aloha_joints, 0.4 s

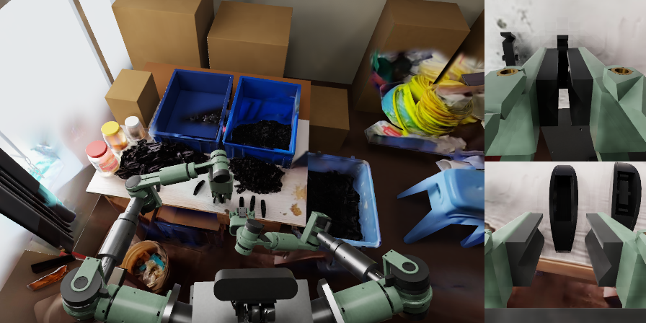R joints 151 -108 -138 -94 -3 120 67, 411 7 24, 71 -1 -70, -1 -100 1, 30. L joints 11 86 -25 -78 -74 100 -72, 466 92 31, 0 0 -100, -19 -98 0, 5. Camera -117 36 1188, 56 -3 -83, -2 -100 1
[0.191, 1.504, -0.433, -1.353, -1.299, 1.741, -1.250, 0.07, 2.632, -1.890, -2.412, -1.640, -0.055, 2.095, 1.166, 0.39]

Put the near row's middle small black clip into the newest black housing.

[0.180, 1.504, -0.439, -1.355, -1.308, 1.752, -1.257, 0.01, 2.630, -1.889, -2.407, -1.637, -0.051, 2.092, 1.164, 0.42]
